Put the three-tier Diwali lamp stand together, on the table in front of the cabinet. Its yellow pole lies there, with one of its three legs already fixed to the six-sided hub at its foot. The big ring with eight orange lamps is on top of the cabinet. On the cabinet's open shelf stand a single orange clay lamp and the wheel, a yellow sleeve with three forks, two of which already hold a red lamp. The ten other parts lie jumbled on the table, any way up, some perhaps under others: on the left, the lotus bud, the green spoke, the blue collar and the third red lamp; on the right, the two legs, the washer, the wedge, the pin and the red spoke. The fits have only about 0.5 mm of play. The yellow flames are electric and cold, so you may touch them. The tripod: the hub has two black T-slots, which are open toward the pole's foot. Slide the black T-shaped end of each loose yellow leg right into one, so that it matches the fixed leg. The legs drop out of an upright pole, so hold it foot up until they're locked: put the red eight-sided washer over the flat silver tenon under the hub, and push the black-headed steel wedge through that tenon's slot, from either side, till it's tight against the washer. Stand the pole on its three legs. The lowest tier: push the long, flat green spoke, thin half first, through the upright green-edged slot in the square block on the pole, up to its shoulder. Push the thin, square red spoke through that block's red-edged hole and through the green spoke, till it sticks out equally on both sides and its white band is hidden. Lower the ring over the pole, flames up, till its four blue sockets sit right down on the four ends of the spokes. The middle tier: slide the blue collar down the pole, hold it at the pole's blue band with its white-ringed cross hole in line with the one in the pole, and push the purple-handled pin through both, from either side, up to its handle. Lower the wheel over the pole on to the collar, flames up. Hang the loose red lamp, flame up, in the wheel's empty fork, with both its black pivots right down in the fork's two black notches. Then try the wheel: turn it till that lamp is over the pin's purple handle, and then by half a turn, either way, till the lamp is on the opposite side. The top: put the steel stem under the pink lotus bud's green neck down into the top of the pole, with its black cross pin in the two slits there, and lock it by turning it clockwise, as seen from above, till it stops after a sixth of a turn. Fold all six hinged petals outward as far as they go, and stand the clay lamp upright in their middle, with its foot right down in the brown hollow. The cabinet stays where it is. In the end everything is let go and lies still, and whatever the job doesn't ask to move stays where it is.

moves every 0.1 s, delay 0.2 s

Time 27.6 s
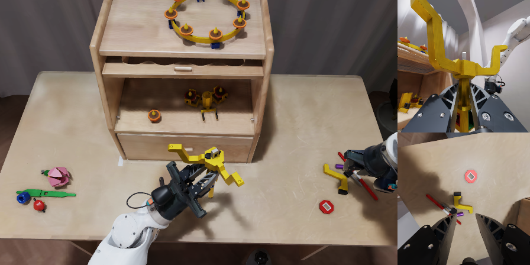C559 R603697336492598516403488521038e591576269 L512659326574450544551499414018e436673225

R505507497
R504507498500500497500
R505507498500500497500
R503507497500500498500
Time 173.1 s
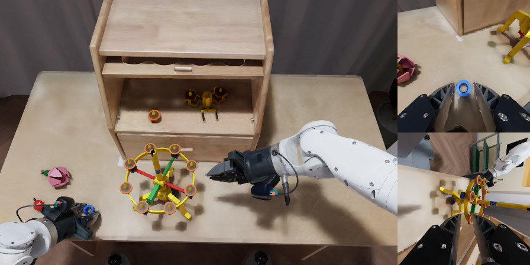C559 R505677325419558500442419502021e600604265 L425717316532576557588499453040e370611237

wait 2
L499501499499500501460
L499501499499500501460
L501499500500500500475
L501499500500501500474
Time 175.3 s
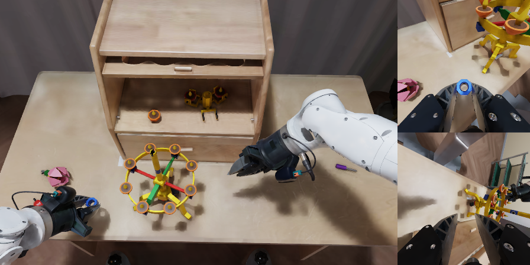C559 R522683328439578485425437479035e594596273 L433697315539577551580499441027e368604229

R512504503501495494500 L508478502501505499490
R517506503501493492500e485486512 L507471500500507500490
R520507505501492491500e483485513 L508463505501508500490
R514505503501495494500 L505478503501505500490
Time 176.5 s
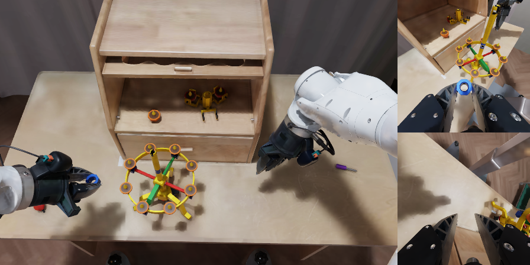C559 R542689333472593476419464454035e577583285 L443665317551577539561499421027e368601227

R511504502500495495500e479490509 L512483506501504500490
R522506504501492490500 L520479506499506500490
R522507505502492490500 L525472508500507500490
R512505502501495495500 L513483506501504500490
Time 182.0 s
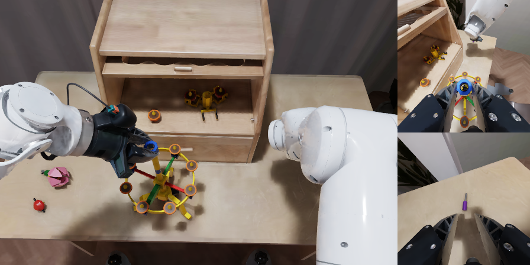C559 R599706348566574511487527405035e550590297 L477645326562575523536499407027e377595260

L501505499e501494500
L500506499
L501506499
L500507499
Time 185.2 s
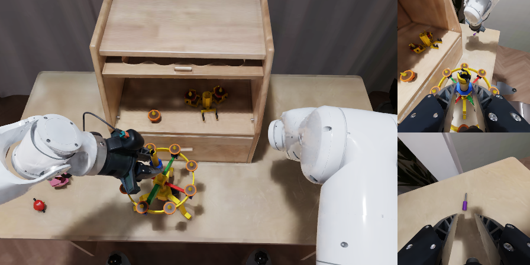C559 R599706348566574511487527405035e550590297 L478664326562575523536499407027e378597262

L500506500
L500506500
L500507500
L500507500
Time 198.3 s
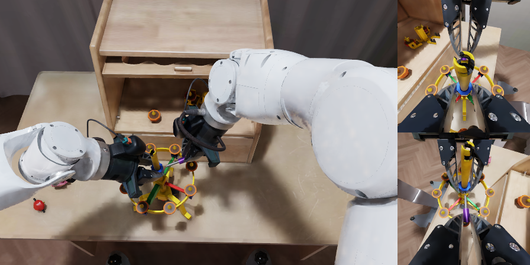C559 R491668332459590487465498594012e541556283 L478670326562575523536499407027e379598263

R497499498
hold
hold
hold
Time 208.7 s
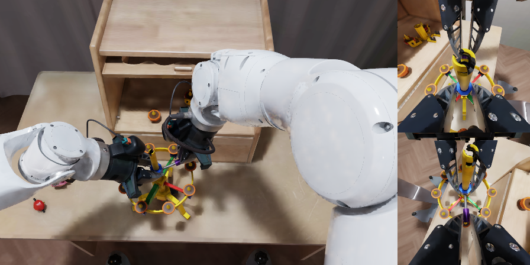C559 R489669331466593488465499594012e536555281 L477671326561576523536499407027e379598263

R500500500 L504497500
L504497500
L503497499
R498500499 L503498499
R498500499 L503498500
R499500499499500502490 L502498500
R501501500499500505490 L502498500
R500501500499500504490 L502498500
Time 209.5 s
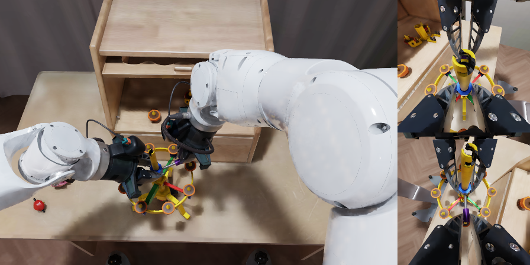C559 R489669331466593489465499594012e536555281 L477670326561576523536499407027e379598263

L502499500
hold
hold
hold
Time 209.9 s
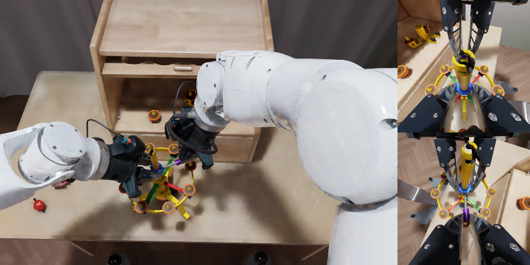C559 R489669331463592488465498594012e538555282 L477670326561576523536499407027e379598263

hold
hold
hold
R501500499
R503500500
R502500500
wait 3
R499500498
R497500498
R494500497
R491500496
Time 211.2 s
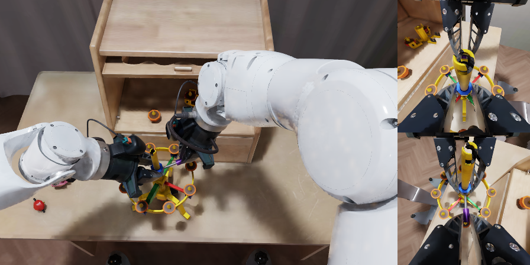C559 R489669331463592488466498594012e538556282 L477670326561575523536499407027e379598263

R491499497
R489499496
R486498495
R486498495 L501498500
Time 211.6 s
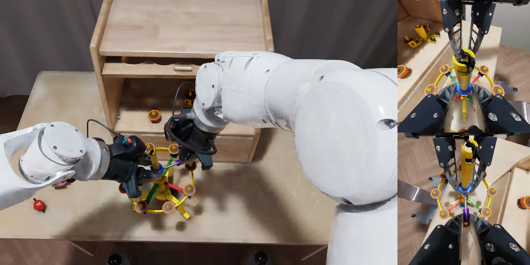C559 R489669331464593488466499594012e537555282 L477670326561576523536499407027e379599263

R485498494 L502498500
R500500500500500500490 L503497500
L503497500
L503497500
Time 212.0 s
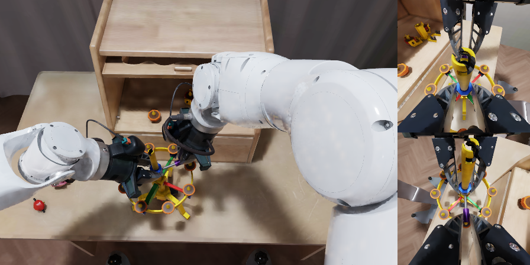C559 R489669331465593489467499594012e537555282 L477671326561576523537499407027e379599263

R497500499 L502498500
R497500499 L502498500
R500500500 L502498500
R503500501500499502490 L502498500
R503500502 L502498500
R505501502500499501490
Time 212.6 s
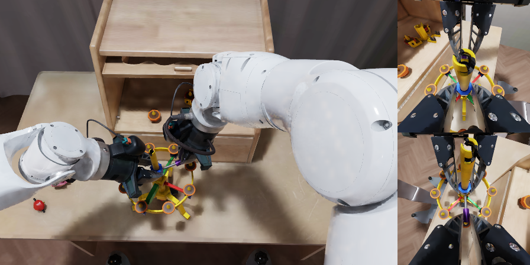C559 R489669331465593489466499594012e537555282 L477670326561576523536499407027e379599263

R506501503500498501490
R507501503
R505500502
R502500501
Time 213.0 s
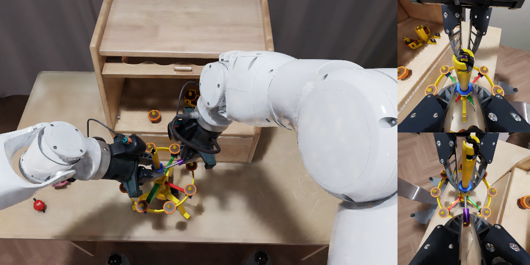C559 R490670332463592488464498593012e539556283 L478670326562575523536499407027e379598263

R502500501
R502500501
R502500501
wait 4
R501497500
R501494499499501500490
R498495498
R495498498
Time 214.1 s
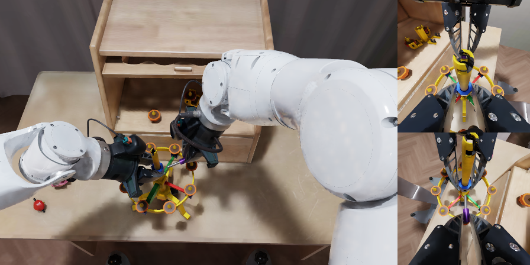C559 R492669332463592487464498593012e539556283 L478670326562575523536499407027e379598263

R495500498
R497500498
R498500499
hold
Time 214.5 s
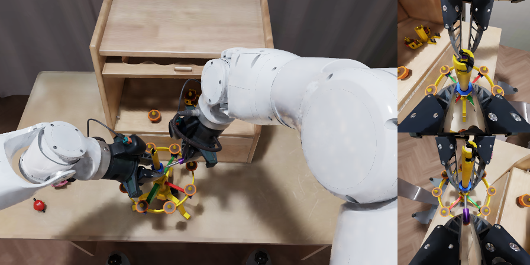C559 R491668331463592487465499594012e539556282 L478670326562575523536499407027e379598263

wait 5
R499500500
R498500499501499500490
R496500499
R495500498
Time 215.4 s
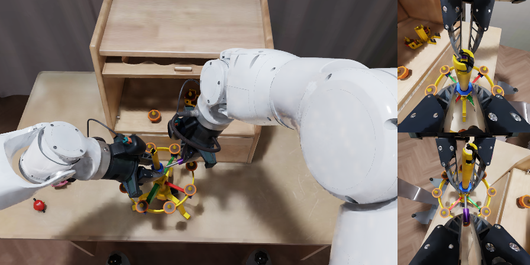C559 R490668331463592487465499594012e539555282 L478670326562575523536499407027e379598263

R494500498
R492500497
R492500497
R491499496 L501498500
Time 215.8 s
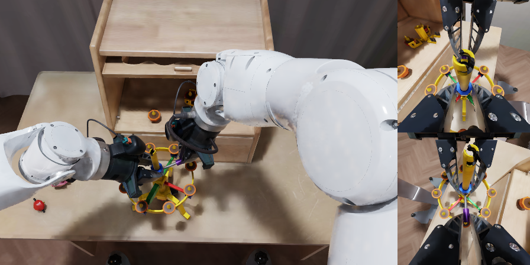C559 R489669331464592488465498594012e538555282 L477670326561576523536499407027e379598263

R488499496 L502498500
R488499495 L502498500
R486498495 L503497501
R484498494 L504497501
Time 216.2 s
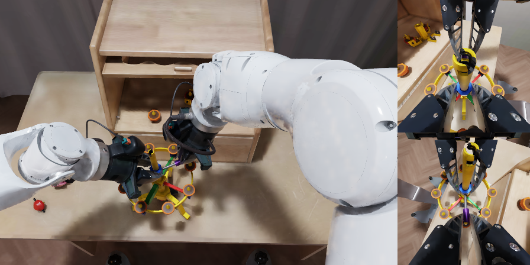C559 R489669331465593489465498594012e537555282 L477671326561576523537499407027e379599263

R500500500500500500490 L504497501
R500500500 L504496501
L504496501
R498500499 L504496501
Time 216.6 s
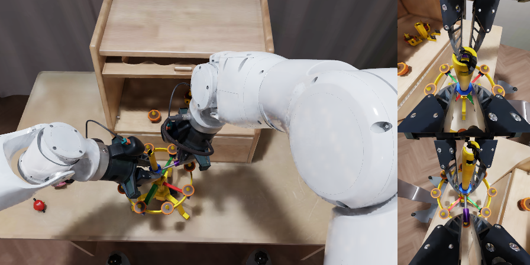C559 R488669331466593489466498594012e536555281 L476671325561576523537499407027e379599263

R498500499 L504496501
R499501500499499503490 L503496501
R500502500498498506490 L503496501
R500502500499499504490 L503496501
L503497501
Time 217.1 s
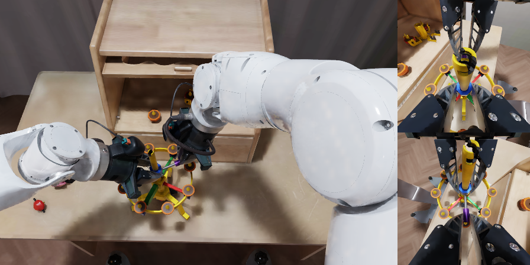C559 R489669331463592488465498594012e537555282 L477671325561576523537499407027e379599263

L503497501
L503497501
L503497501
L503497501
L503497501
L503497501
R501500500 L503497501
R502499500 L502497501
R502499500 L502498501
L502498501
hold
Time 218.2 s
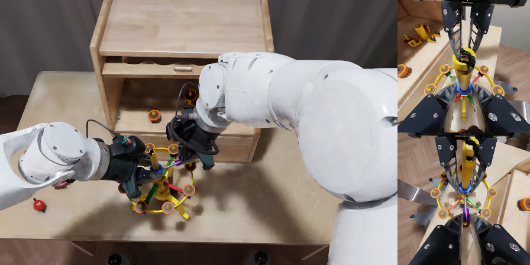C559 R489670331461591488464498593012e539556283 L477670326561576523536499407027e379598263

hold
hold
R501500500
R503500500
R502500501
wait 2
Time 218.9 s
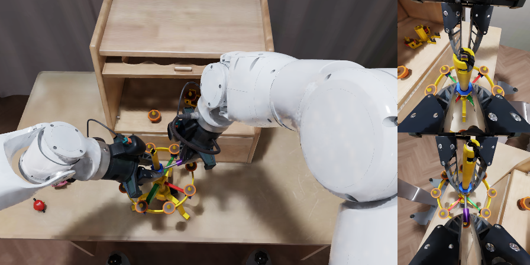C559 R490669331461591487464498593012e539556283 L478670326562575523536499407027e379598263

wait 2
R499500500
R497500499
R494500498
R492500497
R491499497
R489499496
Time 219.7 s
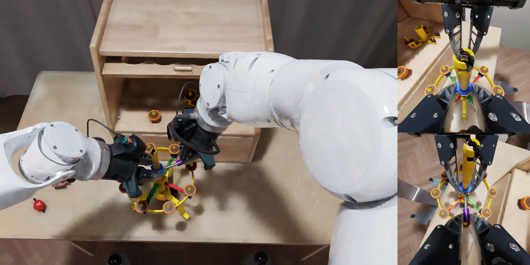C559 R489670331462592488465498594012e539556283 L477670326561576523536499407027e379598263

R487499495
R487498495
R485498495 L502498500
R483498494 L502498500
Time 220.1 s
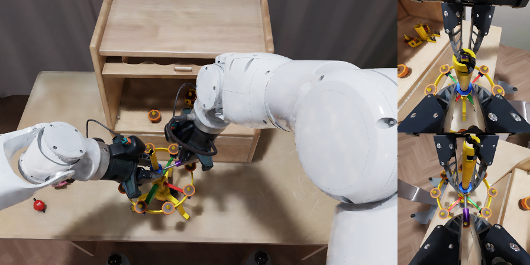C559 R489670331463592488465498594012e538556282 L477670326561576523536499407027e379598263

R500500500500500500490 L503498500
R500500500 L504497500
L503498500
R497500499 L502498500
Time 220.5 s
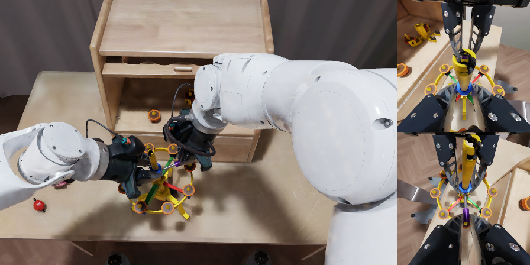C559 R489670331464593488465498594012e537556282 L477671326561576523536499407027e379599263

R497500499 L502498500
R500500500 L502498500
R502500501500499502490 L502498500
R503501502 L502499500
R506501503500500502490
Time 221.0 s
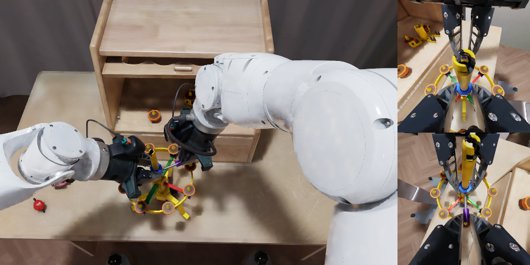C559 R489670331463592488465498594012e538556282 L477670326561576523536499407027e379599263

R507501503500500502490
R507501503
R503501502
hold
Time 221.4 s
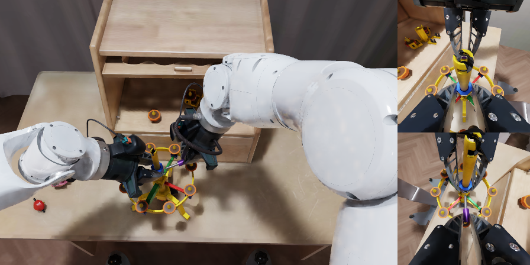C559 R491670331461591488464497593012e540557283 L478670326562575523536499407027e379598263

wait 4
R500497500498500503490 L499500500
R499494499496500506490 L498500500
R498494500496500506490 L497500499
R496495499497500506490 L497500499
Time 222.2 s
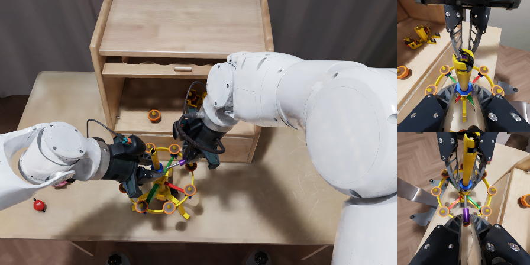C559 R491670331458590486464498593012e541557284 L477670326562575523536499407027e379598263

R495497499499500504490
R495499498
R496499499
R498499499
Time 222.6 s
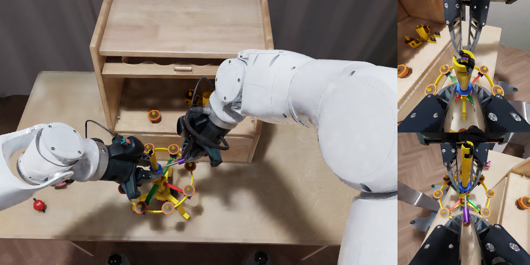C559 R490668331453586483464499593012e544559285 L477670325561575523536499407027e378599263

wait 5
L500499501
L500498501
hold
hold
hold
hold
R498500500499500499490
R497500499
R497500499
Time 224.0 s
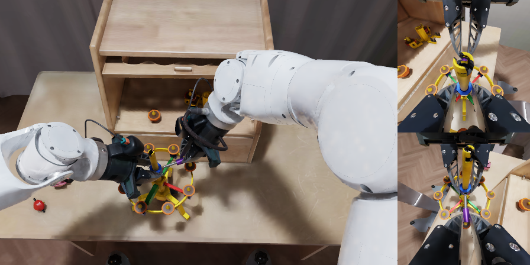C559 R489668331453586483464499593012e544559284 L477670325562575523536499407027e378598262

R497501498
R495501497
R493501497
R495501498
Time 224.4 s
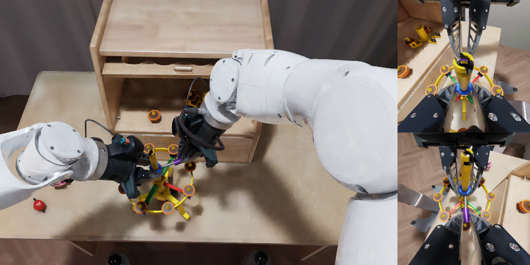C559 R488668330453587482464500593012e543559285 L477670325562575523536499407027e378598262

R495500498
R494500498
R495500498
R495500498
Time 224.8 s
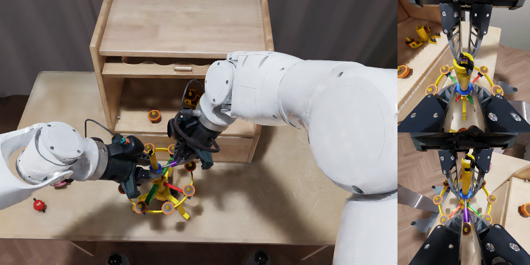C559 R486668329453587482464500593012e542559285 L477670325562575523536499407027e378598262

R494500498
R495500498
R495500498
R494500498
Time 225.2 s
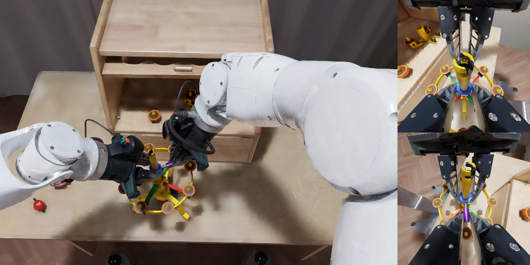C559 R483668329453587482464500593012e541558284 L477670325562575523536499407027e378598262

R494500498
R495500498
R494500498
R496500499
